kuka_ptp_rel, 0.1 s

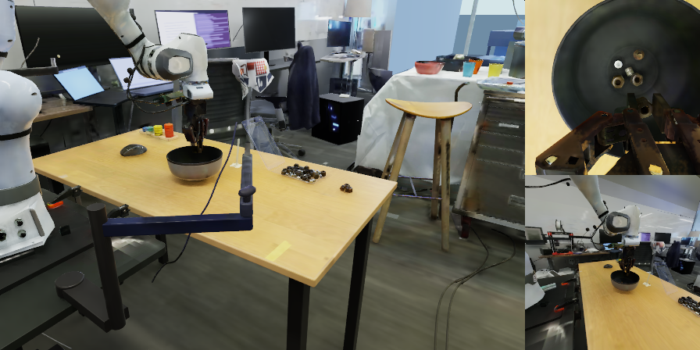R joints 12 12 -21 -131 6 142 59, 516 -89 102, -2 0 -100, 96 29 -2, 19. Camera -316 -940 501, 75 53 -39, 58 -81 0

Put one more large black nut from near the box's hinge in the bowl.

PTP_REL {A1 -0.15, A2 1.15, A3 0.57, A4 -0.66, A5 1.08, A6 1.87, A7 -0.71}
GRIP(0.0)
